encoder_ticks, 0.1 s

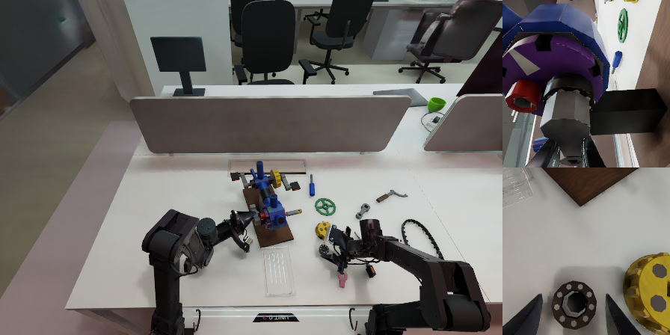R joints -2 79 30 -19 -40 -61, 253 -204 29, 29 64 -71, 91 -41 0, 53. L joints -20 110 27 86 38 94, 348 54 125, 52 -85 -1, 3 3 -100, 17. Camera -120 72 890, 67 0 -74, -1 -100 0
2029,2945,2387,1833,1587,1352,53,1818,3303,2354,3022,2479,3115,17

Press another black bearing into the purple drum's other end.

2030,2946,2386,1840,1588,1355,49,1813,3297,2360,3029,2485,3113,0
